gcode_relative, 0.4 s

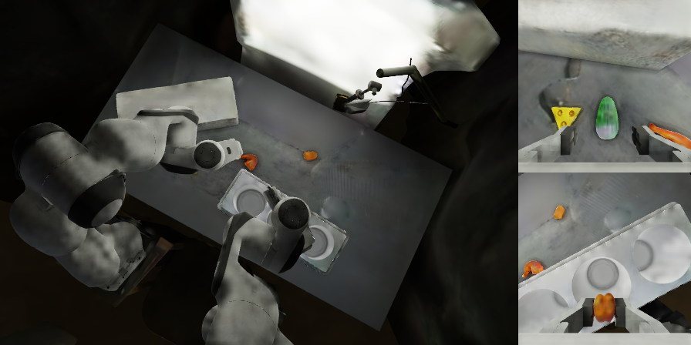R 307 -187 186, -1 0 -100, -52 -85 0, 21. L 389 119 68, 14 16 -98, 73 -68 -1, 61. Camera 212 -154 1340, 16 9 -98, 48 -88 0

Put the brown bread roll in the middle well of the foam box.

T1 G91 G1 X0.1 Y-0.2 Z-0.4 A0.0 B0.0 C0.0 S16.7
T2 G91 G1 X0.0 Y0.0 Z0.0 A0.0 B0.0 C0.0 S61.7
